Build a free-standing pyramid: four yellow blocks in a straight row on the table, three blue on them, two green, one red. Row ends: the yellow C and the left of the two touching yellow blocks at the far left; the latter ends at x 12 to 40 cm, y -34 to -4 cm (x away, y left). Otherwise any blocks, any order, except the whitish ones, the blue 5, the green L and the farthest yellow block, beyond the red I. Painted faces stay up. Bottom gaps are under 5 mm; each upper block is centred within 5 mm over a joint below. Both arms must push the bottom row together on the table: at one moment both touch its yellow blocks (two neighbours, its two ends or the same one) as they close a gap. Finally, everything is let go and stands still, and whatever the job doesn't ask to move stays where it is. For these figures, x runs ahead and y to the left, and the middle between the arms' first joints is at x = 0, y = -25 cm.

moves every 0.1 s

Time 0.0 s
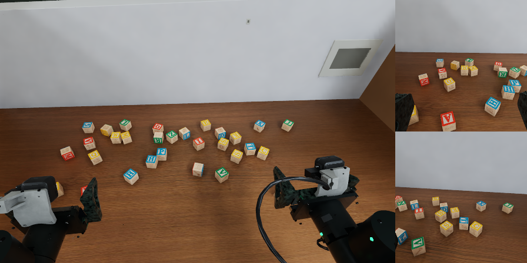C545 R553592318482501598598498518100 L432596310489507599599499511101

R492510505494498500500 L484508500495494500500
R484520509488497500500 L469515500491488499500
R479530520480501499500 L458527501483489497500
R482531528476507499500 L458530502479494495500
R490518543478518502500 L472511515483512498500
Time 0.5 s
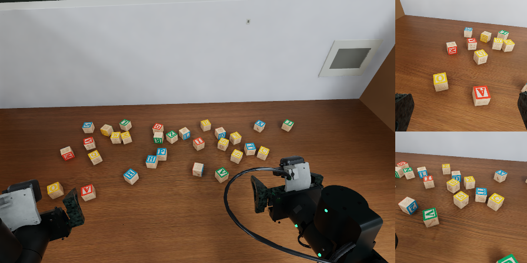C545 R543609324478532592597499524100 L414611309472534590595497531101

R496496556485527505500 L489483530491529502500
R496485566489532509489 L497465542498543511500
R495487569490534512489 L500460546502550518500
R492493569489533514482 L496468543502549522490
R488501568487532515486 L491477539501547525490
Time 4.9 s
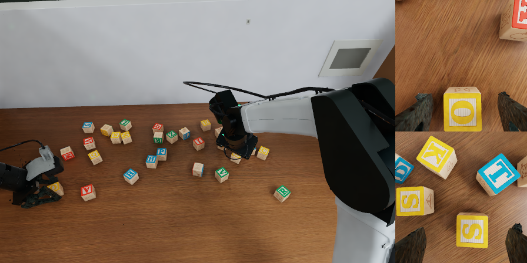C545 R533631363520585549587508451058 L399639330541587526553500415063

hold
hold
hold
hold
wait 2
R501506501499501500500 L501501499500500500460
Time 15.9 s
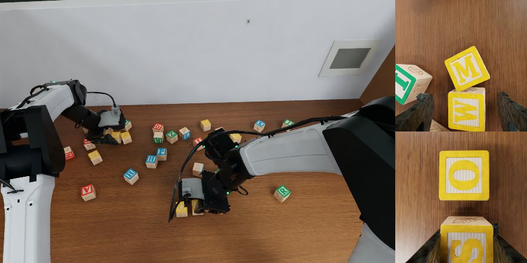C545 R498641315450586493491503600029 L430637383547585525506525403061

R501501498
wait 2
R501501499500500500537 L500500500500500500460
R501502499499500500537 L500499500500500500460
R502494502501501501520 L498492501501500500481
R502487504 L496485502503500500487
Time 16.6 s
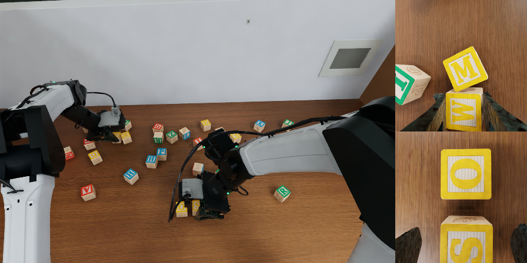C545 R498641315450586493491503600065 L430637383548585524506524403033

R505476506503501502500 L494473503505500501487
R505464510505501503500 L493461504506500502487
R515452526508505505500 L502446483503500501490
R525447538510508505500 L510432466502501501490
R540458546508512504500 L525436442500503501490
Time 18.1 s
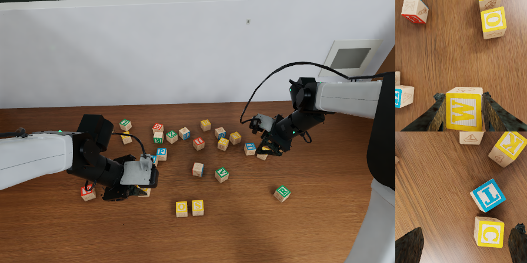C545 R549627361456587522543499590061 L470625320552583520498525403033

R527514525502509501500 L536521454498497503490
R516514516502506500500 L525524476498491503490
R510512513502505500500 L516522494499487503490
R508506511503504500500 L510512514505485502490
R508503509503503500500 L509508520506486500490
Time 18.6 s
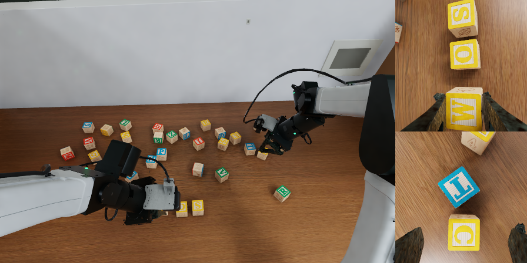C545 R553632367457586527548497588061 L480633314551582526505527404033

R507502506502502500500 L504506514504490501490
R507502503 L500505506501494502490
R507502503 L499502502501497502490
R507502503 L500501502502498502490
R507502503 L501500502
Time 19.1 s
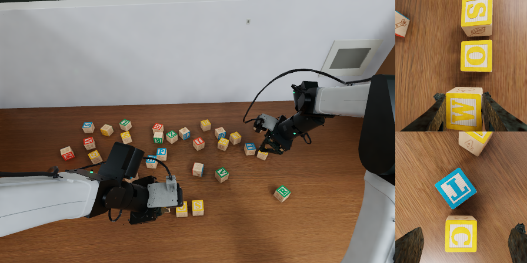C545 R553632367457586528548496587061 L481634316549582530511528405033

R507502503 L501500503
R505501502 L500499502
R503500501
hold
hold
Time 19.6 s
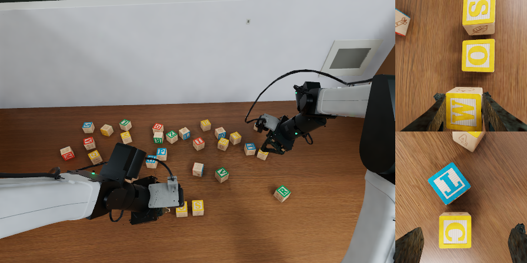C545 R555632368458586529549496587061 L481635317547583531512529405033

L501498501
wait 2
R498507499499500500500 L502500500500501500490
R497514498497500500500 L504501499499502500490
R497521494494500501500 L505503498
R497524492493500501500 L505504497498503500490
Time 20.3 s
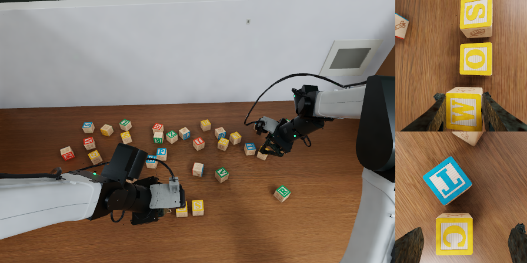C545 R555636367457586526550498587061 L482635316547583531510529405033

R497521493494499501500 L506506496497503501490
R497517493495499501500 L506507496496503501490
R497510495497499500500 L506507496496504501490
R497505497 L506506497496504500490
R497502498 L506502499498503500490
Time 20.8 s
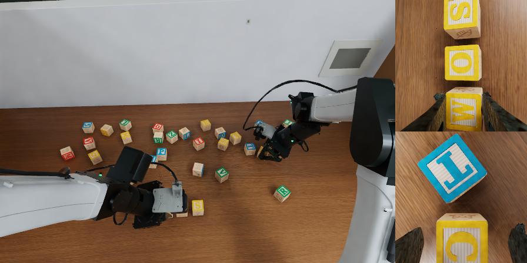C545 R555641366457587522550502587061 L483637314547584526507526404033

R497502497 L506499501
R497502497 L505499502
R497502497 L503499503
R497502497 L503499503
R498502498 L503499502
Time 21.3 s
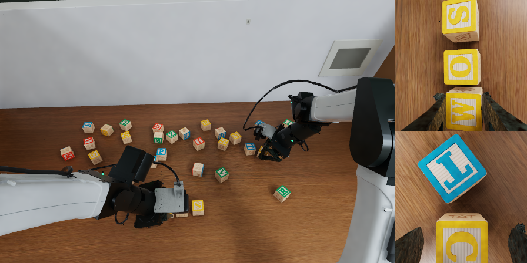C545 R555641366457587522550502587061 L484637314547585525506525403033

R499502498 L502499502
R499502498
R500502498
R500501498
hold
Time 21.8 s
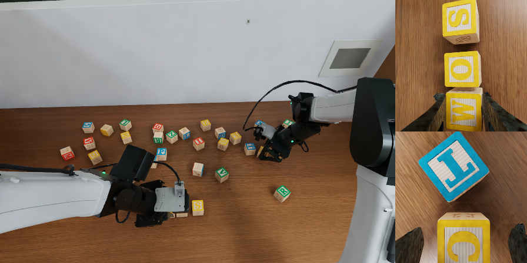C545 R555642366457588522550503587061 L484637314548584524505525403033

hold
R500500500500500500460 L500500500500500500534
R500499500500500500460 L499501500499500500534
R500491502501500500481 L494498503500498499520
R500483504502500500491 L488495507502496499500
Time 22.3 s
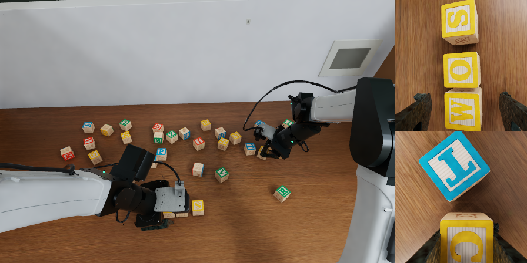C545 R555642365457588522550503587029 L484637314548584524505524403065

R500469506503500500491 L478496507501494500500
R500455509505500500491 L471497506500494500500
R489440501508496499490 L473499500499497500500
R478427493511492499490 L478501494499501500500
R462438471509486500490 L489501491500505500500
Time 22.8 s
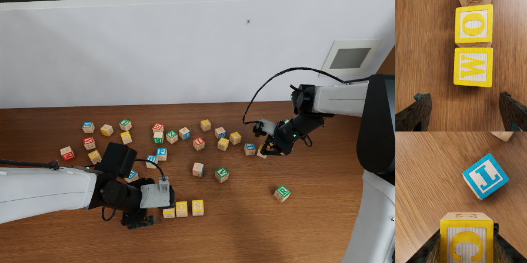C545 R550630360456588517546505589029 L475638316546586523511521403065

R451459451506481501490 L496502489500507500500
R447484438503479502490 L502502490501506499500
R446495437503478502490 L504503492501504499500
R446496441505478503490 L506503494500502500460
R446495445507478503490 L506503494500501500460
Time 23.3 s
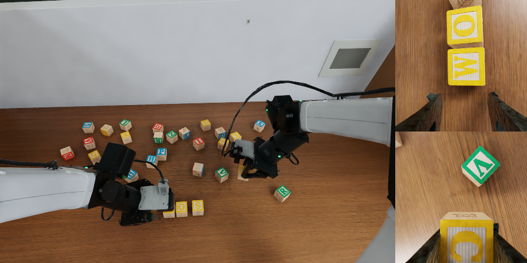C545 R529629333453588504518505598029 L475638314548585521505522403035

R448502449505480503490 L505503495500500500465
R451511453503481503490 L501504498500498500483
R462516469502487503490 L499504497499497500492
R471516483502492503490 L499505495498497501500
R479511498503497504490 L499505495
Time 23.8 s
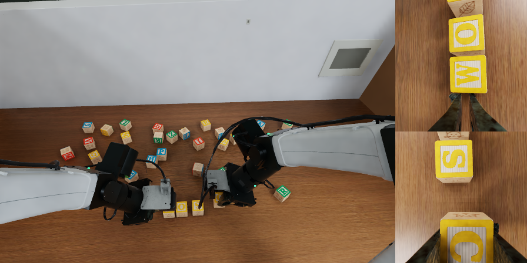C545 R512636318451587497494500600029 L477638315549585522505523403008

R484512503503500503490 L498505495
R490507502 L498505495
R495501500 L498505495
R498498500 L498505495
R498498501 L498503497
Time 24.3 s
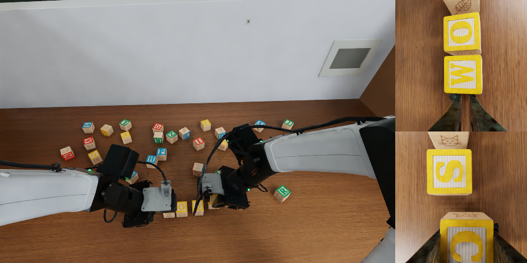C545 R510639318450587499494498600029 L477639314547585522506521403008

R498498501 L499501499
R498498501
R498498500
R498498500
R499498500
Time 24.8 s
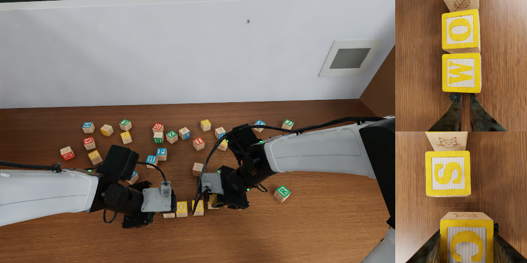C545 R510639318450587499495498600029 L476639314547586522507521403008

R499498500
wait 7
R498500499500499500490
R497501498
R497502497499498500490
R498504496
R498505495498498499490
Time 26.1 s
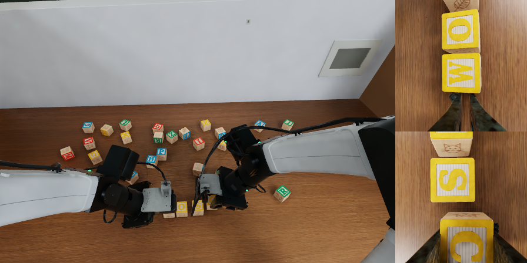C545 R508639318450586498493498600029 L476639314547586522507521403008

R497506494497498498490
R498507494497498498490
R499508495497498498490
R500508496497499498490
R501508497497500498490
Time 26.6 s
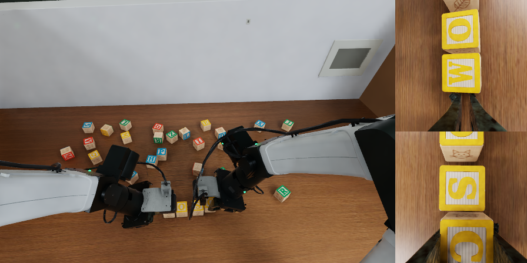C545 R507639316450586497491499600029 L476639314547586522507521403008

R501507498497500498490
R502507498497500498490
R502506498498500498490
R501505499498500498490
R501504499
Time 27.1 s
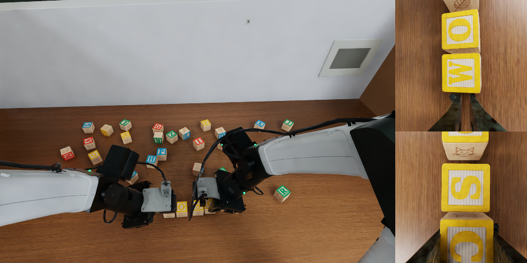C545 R507640315451587495491501600029 L476639314547586522507521403008

R501503500
R501500502
R500499503
R500499503
R500499503
R500499503
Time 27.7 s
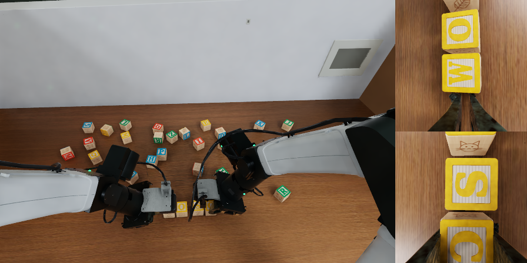C545 R508641315452587494491502600029 L476639314547586522507521403008

R499498503
R499498502
R499499502
hold
hold
